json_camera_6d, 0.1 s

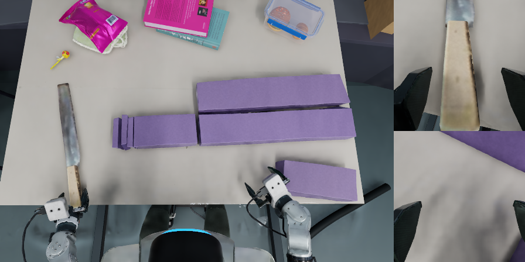R 194 146 796, -45 -51 74, 83 -54 14, 83. L -377 194 776, -17 -66 73, 98 -19 6, 63. Camera 854, 4 -24 -97
{"right": {"position": [0.194, 0.146, 0.796], "rotation": [-0.323, -0.676, -0.663, 0.833, -0.536, 0.141], "gripper": 0.083}, "left": {"position": [-0.377, 0.194, 0.776], "rotation": [-0.100, -0.725, -0.682, 0.981, -0.188, 0.056], "gripper": 0.063}}

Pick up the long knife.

{"right": {"position": [0.194, 0.146, 0.796], "rotation": [-0.323, -0.676, -0.663, 0.833, -0.536, 0.141], "gripper": 0.083}, "left": {"position": [-0.389, 0.195, 0.774], "rotation": [-0.099, -0.728, -0.678, 0.975, -0.208, 0.080], "gripper": 0.062}}
